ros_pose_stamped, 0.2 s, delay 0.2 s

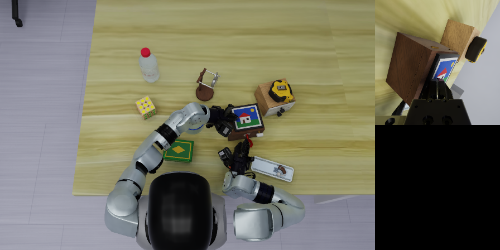R 258 -178 51, 92 -25 -30, -13 51 -85, 25. L 332 -149 88, 20 -81 -55, 47 -41 78, 0. Camera -32 7 975, 35 0 -94, 4 -100 2
right_pose: {position: {x: 0.2576, y: -0.1783, z: 0.0515}, orientation: {x: -0.326, y: 0.736, z: -0.375, w: 0.460}}
right_gripper: {position: 0.0251}
left_pose: {position: {x: 0.3318, y: -0.1488, z: 0.0882}, orientation: {x: 0.840, y: 0.264, z: -0.028, w: 0.473}}
left_gripper: {position: 0.0000}

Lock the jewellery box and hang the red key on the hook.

right_pose: {position: {x: 0.2644, y: -0.1880, z: 0.0499}, orientation: {x: -0.313, y: 0.738, z: -0.392, w: 0.452}}
right_gripper: {position: 0.0236}
left_pose: {position: {x: 0.3306, y: -0.1488, z: 0.0776}, orientation: {x: 0.846, y: 0.260, z: -0.027, w: 0.465}}
